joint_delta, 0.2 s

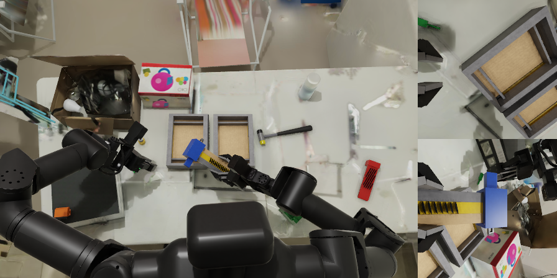R joints -5 -44 42 -133 -29 40 2, 330 -2 187, 46 70 -54, 85 -52 5, 50. L joints 76 118 40 -104 90 29 -16, 358 248 125, 2 -48 -88, -65 -67 35, 28. Camera 36 23 1308, 33 0 -94, -3 -100 -1

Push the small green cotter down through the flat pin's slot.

R500500500500500500500459 L513541487520458515533501
